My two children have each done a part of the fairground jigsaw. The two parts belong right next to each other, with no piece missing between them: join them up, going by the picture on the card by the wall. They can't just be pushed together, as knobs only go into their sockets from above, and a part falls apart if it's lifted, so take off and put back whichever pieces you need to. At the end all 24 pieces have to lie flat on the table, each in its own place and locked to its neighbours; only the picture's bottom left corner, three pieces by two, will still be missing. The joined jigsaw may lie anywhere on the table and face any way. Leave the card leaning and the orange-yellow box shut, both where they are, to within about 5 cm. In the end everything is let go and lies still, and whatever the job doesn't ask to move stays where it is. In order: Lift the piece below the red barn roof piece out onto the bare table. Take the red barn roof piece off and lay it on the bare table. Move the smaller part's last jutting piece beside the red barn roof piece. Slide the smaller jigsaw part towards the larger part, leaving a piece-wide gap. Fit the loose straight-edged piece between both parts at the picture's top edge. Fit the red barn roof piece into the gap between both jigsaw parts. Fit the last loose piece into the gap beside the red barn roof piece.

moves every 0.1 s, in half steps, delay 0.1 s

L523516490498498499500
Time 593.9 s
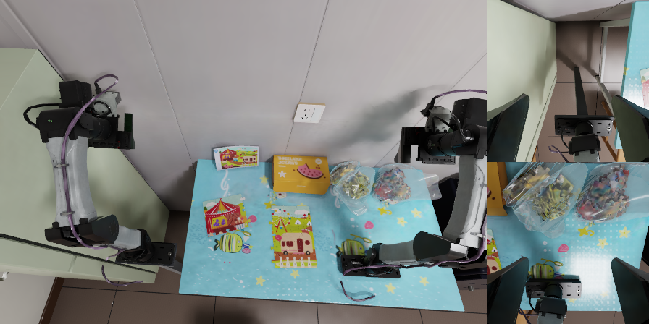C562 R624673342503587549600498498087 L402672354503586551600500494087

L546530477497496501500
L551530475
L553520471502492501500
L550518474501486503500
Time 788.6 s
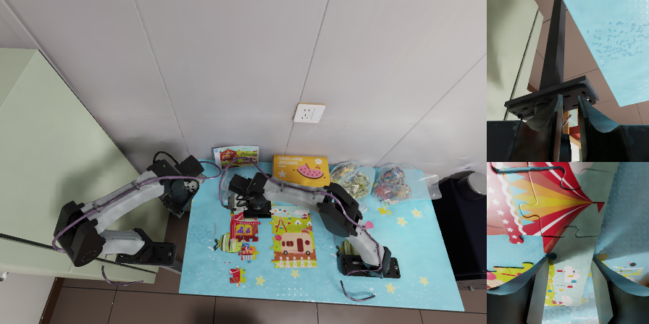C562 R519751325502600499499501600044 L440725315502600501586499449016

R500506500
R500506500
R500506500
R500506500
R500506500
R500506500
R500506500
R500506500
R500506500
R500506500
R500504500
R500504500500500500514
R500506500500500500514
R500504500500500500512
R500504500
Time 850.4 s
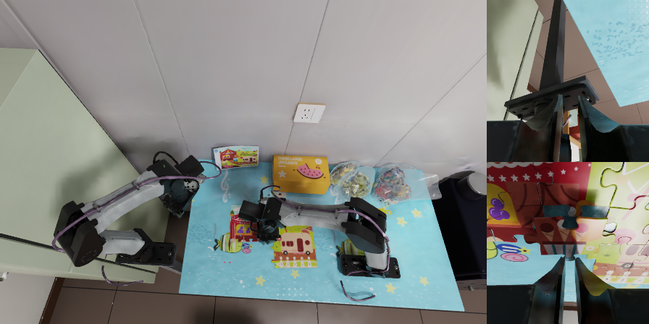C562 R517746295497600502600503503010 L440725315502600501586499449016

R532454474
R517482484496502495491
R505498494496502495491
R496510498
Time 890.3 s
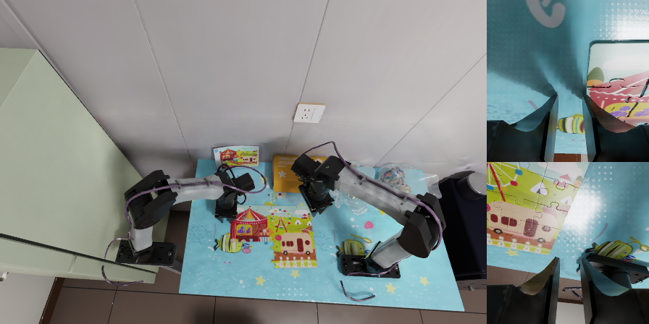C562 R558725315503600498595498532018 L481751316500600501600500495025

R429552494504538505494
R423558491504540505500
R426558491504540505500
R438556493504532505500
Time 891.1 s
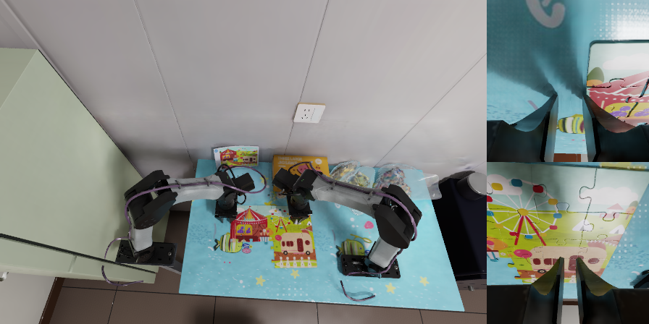C562 R545742313503600499600497506012 L481751316500600501600500495025

R476524499504508505500
R481522497503504504500
R486520497
R486520497
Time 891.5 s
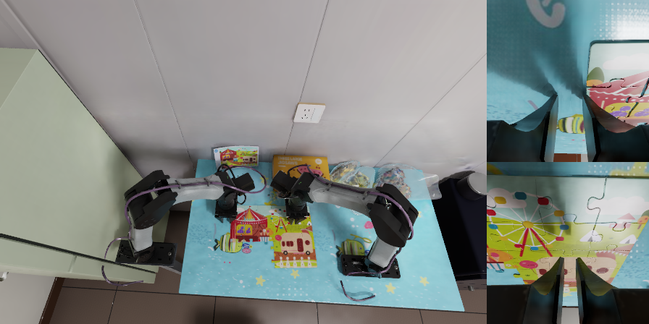C562 R544746313502600500600498504012 L481751316500600501600500495026

R488518496
R488518496
R489512494
R488508496
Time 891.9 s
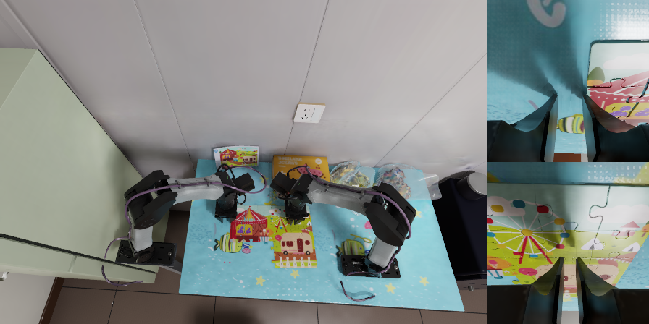C562 R544748313501600500600499504012 L481751316500600501600501495026

R489504494
R489502494
R489502494
R489502494
R490502493
R490502493
R489502494
R489502494
R489502494
R489502494
R489502494
R491502495
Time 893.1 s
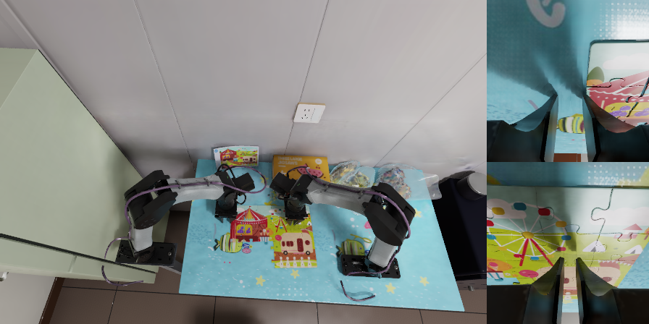C562 R543748313501600500600499503012 L481751316500600501600500495026

R494500499
R496498500
hold
hold
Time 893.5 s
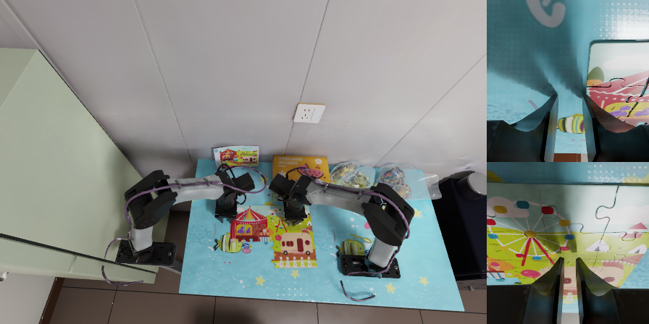C562 R543749313501600500600499503012 L481751316500600501600500495026

R501506498499500497500 L500502500
R504514497497500496500 L498504499499500502500
R505518496497500494500 L498504499
R505518496497500494500 L498506499498500504500
R505516496496500495500 L498506499
R507518495497500494500 L496508498
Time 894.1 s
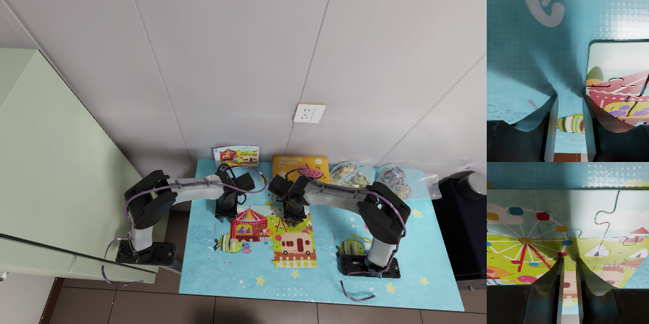C562 R543751312503600499600497503012 L481750316500600501600500495026

R508522493495500493500 L495510497
R508522493495500493500 L493510496
R508522493495500493500 L495510497
R508522493495500493500 L495510497
R508522493495500493500 L495510497
R508522493495500493500 L495510497
R508522493495500493500 L495510497
R508522493495500493500 L495510497
R508522493495500493500 L495510497
R508522493497500494500 L496510498498500504507
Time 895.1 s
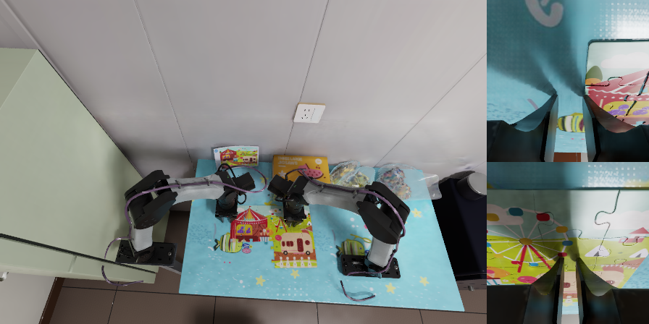C562 R543751312504600498600496503012 L481750316499600501600501495026

R508522493497500494500 L496506498499500502507
R508522493497500494500 L500504500500500500505
R508522493497500494500 L502504501
R508522493497500494500 L502504501
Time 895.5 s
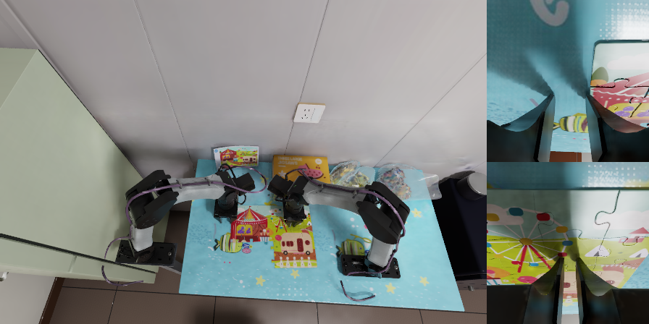C562 R543751312504600498600496503012 L480751316498600500600502495032

R508522493497500494500 L504506502
R508522493497500494500 L504506502
R508522493497500494500 L504504502
R508522493497500494500 L504506502
R508522493497500494500 L504504502
R508522493497500494500 L504504502
R508522493497500494500 L504506502
R508522493497500494500 L502506501
R508522493497500494500 L502504501
R508522493497500494500 L504504502
R508522493497500494500 L504506502
R508522493497500494500 L504506502
R508522493497500494500 L504504502
R508522493497500494500 L502504501
R508522493497500494500 L504504502
R508522493497500494500 L504504502
R508522493497500494500 L502506501
R508522493497500494500 L504504502
R508522493497500494500 L504506502
R508522493497500494500 L504506502501500498505
R508522493497500494500 L504506502501500498505
R508522493497500494500 L504506502
R508522493497500494500 L504506502
R508522493497500494500 L504504502
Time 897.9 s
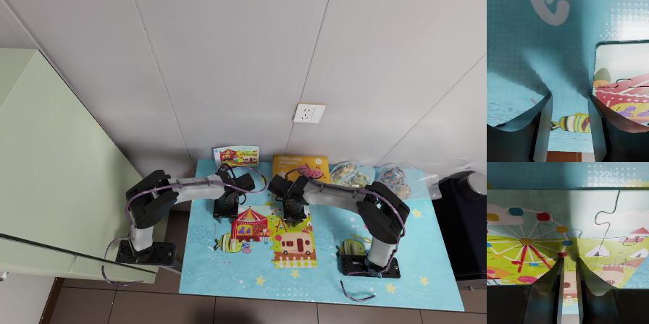C562 R543751312504600498600496503012 L480751316498600500600502495037

R508522493497500494500 L504504502
R508522493497500494500 L504506502
R508522493497500494500 L504506502
R508522493497500494500 L504504502
R508522493497500494500 L504504502
R508522493497500494500 L504504502
R508522493497500494500 L504504502
R508522493497500494500 L504504502
R508522493497500494500 L504504502
R508522493497500494500 L504504502
R508522493497500494500 L502504501
R508522493497500494500 L500504500
R508522493497500494500 L500504500
R508522493497500494500 L500504500
R508522493497500494500 L500504500
R508522493497500494500 L500504500
R508522493497500494500 L500504500
R508522493497500494500 L500504500
R508522493497500494500 L500504500
R504510497499500497500 L498500499500500500491
R499496502502500501500 L496498498500500500491
R496486503504500505500 L496490500501500498490
R493476505507500508500 L496484503503500499495
R489464508510500512500 L499468506507500495500
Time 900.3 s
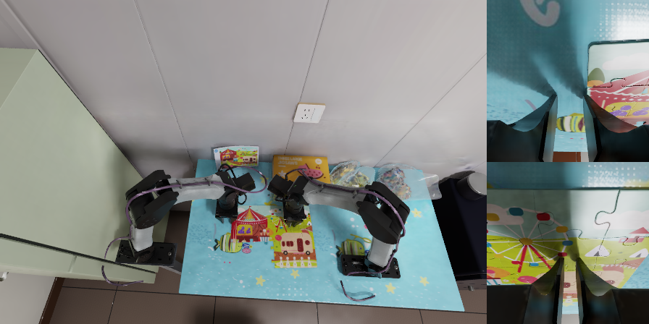C562 R543751312504600498600496503012 L482751316500600499600500495026

R485450512513500518500 L502452510510500489500
R489422508521498516514 L499426506519502490511
R495402502528498512514 L495402502528504490511
R505394494536496505522 L488390494537506494518
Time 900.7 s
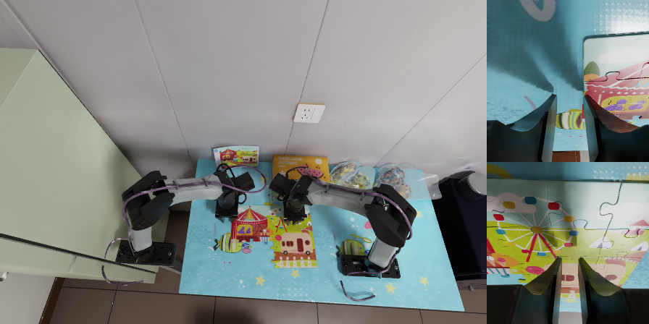C562 R541745313498600503600502503021 L483747316504600503600496494031

R519394490539498498514 L473392486538504500512
R531398489543500495521 L457402482542502506518
R536400492544502494514 L449408485544500507512
R540402492548502494522 L441412483546500506518
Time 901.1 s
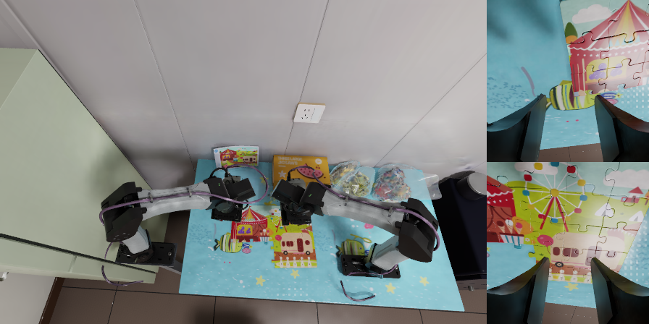C562 R540732309493598519600505508048 L484733312512597520599491486054

R546404490551502493515 L437412483549500505511
R547404488553504494522 L434414479551500506518
R551406488555504495514 L434416479554498505512
R544428503543508495508 L441438496540494505507
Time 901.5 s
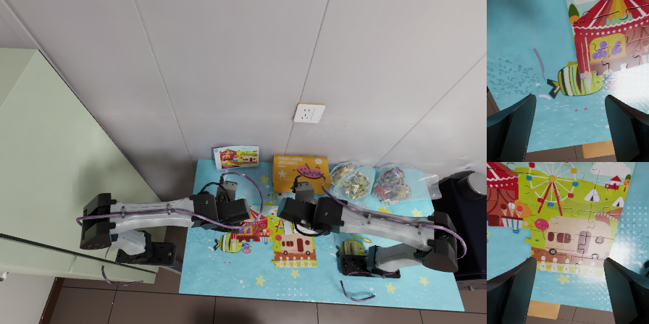C562 R543720303494592539599501513075 L481723305515591539597493478076

R535446516530510498500 L449456516529490506500
R525462526521510499500 L458470528520488506500
R518466525515508501500 L464476526515490506500
R514466521514506503500 L468476522512492504500
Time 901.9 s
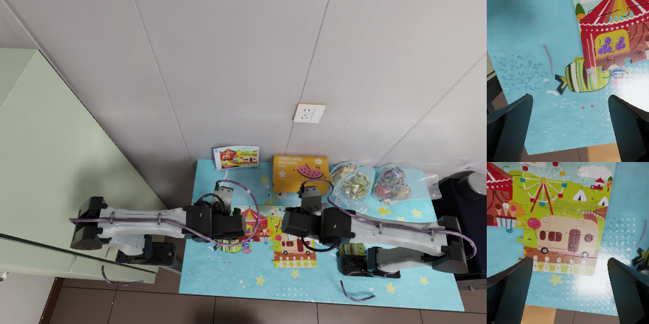C562 R546717301496588548599498512079 L478719302514586548597496477080

R512466520512504502500 L469476520510492503500
R513468518512504502500 L469476520510494503500
R511468517512504504500 L470476518510494503500
R510468519512504504500 L470476518510494503500
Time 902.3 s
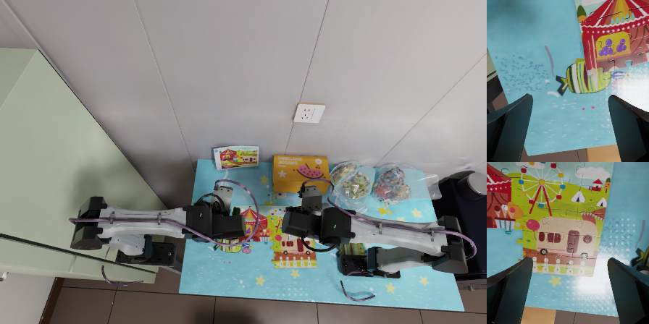C562 R546717301497587548599497512079 L478719303514586549598497478080

R510468519512504504500 L470476518510494503500
R511468517512502504500 L470476518510494503500
R511468517512504504500 L470476518510494503500
R511468517512502504500 L474478516508496502500
R511468517512502504500 L477482513507496504500
R511468517512502504500 L480482512505496503500
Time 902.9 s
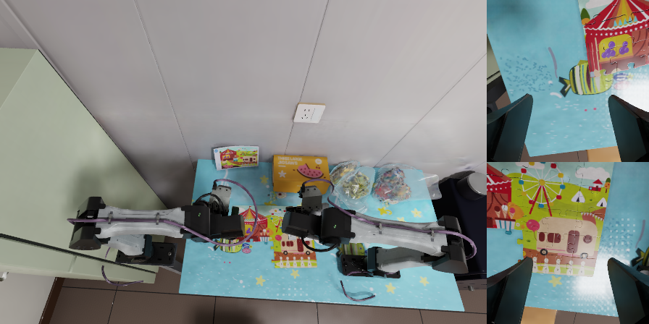C562 R546717301497587548599497511079 L477718303513585550598497479080

R511468517512502504500 L480484512505496503500
R511468517512502504500 L481482510506496501500
R510470516510502503500 L483482511506496501500
R507478513506502501500 L483482511506496501500
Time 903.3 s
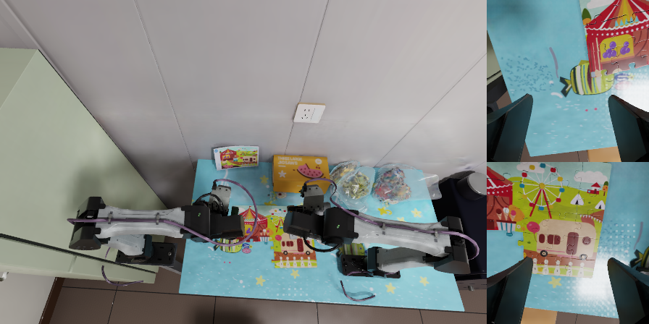C562 R547714302496586551599499511079 L476718303513585551598498479080

R504490509 L482484513506498501500
R503498506 L481484510506498501500
R502498505 L481484510505498503500
R502498505 L483482511506498501500
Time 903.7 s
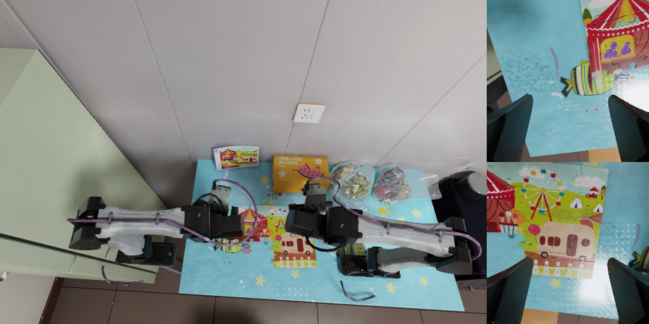C562 R547713303495585552599499511079 L476719303513585551598498479080

R502498505 L483480511506498501500
R502498505 L483480511506498501500
R502498505 L483482511506498501500
R502498505 L483482511506498501500
R502498505 L483482511506498501500
R502498505 L483482511
R500498504 L483480511504498500500
L485484510
L489488508
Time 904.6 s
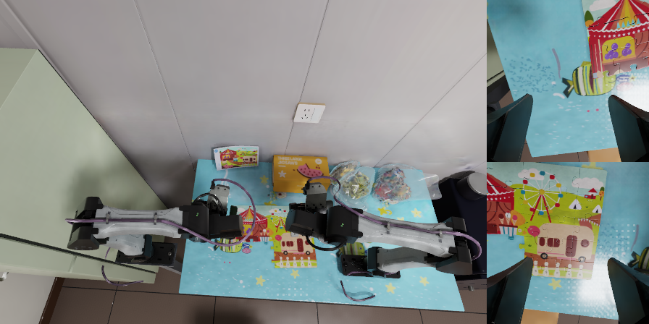C562 R548712303496585553600499510079 L475717304513585552598498480080

L492494507
L495494506
L495494506
L495494506
L495494506
L495494506
L497494505
L498494504
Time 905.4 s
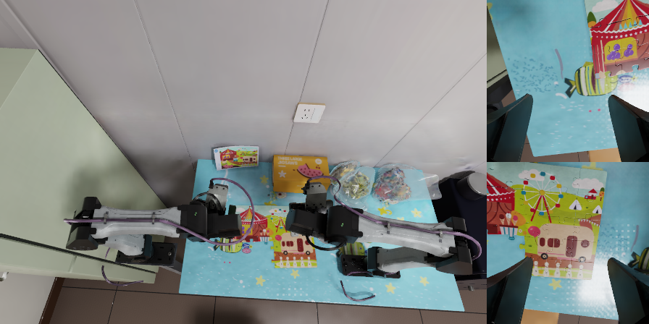C562 R548712304496585553599499510079 L474717304512584552598498480080

L501494503
L502494501
L502494501
L502494501
L502494501
L504494502
L504496502
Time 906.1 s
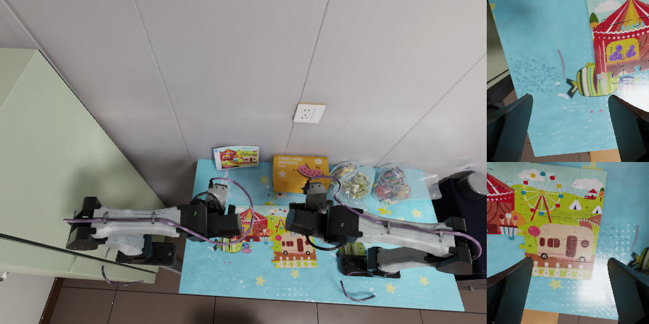C562 R548712304496585553599499510079 L474717305512584552598499480080

L504496502
L503496499
L503496499
L504496500
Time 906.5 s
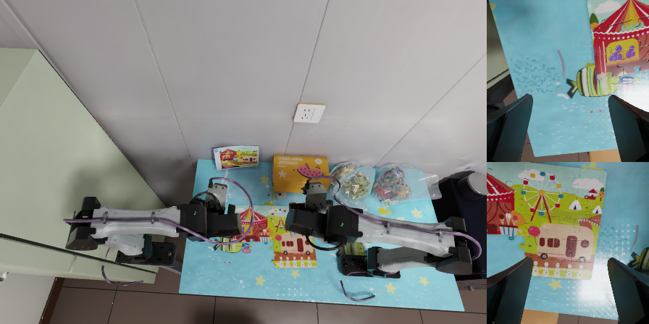C562 R548712304496585553599499510079 L474717305511584552598499481080

L504496500
L504496500
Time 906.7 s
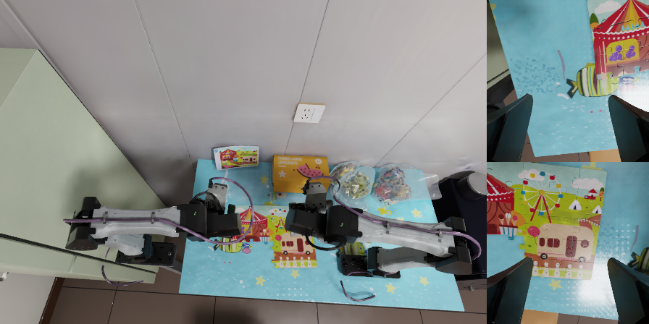C562 R548712304496585553599499510079 L474717305511584552598499481080

done
